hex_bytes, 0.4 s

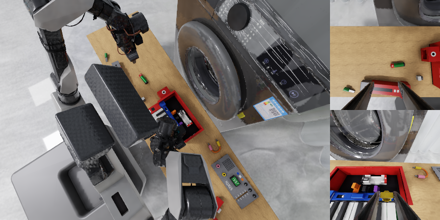R 74 731 78, 52 77 36, 57 0 -82, 20. L -159 676 412, 1 100 1, 51 0 -86, 40. Camera 1167, 0 97 23, 100 0 0

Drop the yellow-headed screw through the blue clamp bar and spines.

7C88008638167E77EBEC68008008008008008008A4
